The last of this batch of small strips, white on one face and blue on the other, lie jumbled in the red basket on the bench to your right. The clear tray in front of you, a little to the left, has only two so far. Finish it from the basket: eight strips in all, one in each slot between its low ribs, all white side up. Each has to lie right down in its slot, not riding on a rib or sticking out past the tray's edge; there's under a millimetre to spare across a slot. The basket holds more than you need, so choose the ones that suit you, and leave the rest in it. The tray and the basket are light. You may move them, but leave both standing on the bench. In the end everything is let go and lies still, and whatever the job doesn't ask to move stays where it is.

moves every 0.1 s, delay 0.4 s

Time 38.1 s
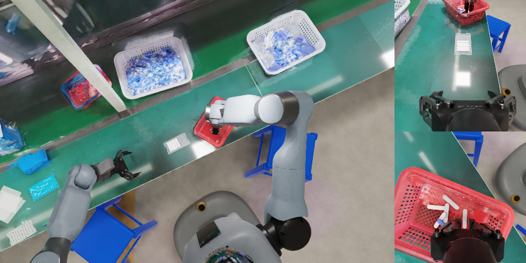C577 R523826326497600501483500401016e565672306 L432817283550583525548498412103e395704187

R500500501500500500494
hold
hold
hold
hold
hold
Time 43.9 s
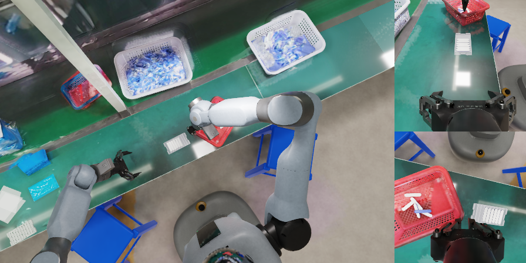C577 R501807321487599500422489439016e570668304 L432817283550583525548498412103e395704187

R535512522494492497500
R530510521495493497500
R519508511496496498500e477505503
R512505510499498498500
R505503504
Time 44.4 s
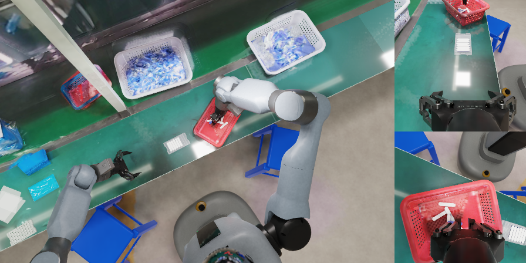C577 R525814333487597480432477430016e576672305 L432817283550583525548498412103e395704187

R502502502e491499500
Re492498499
hold
hold
hold
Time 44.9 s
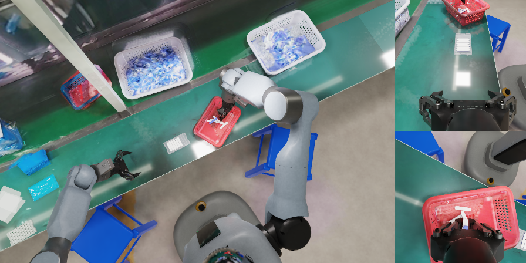C577 R532816337490596475435475428016e570675307 L432817283550583525548498412103e395704187

hold
hold
hold
hold
R500500500501506500500
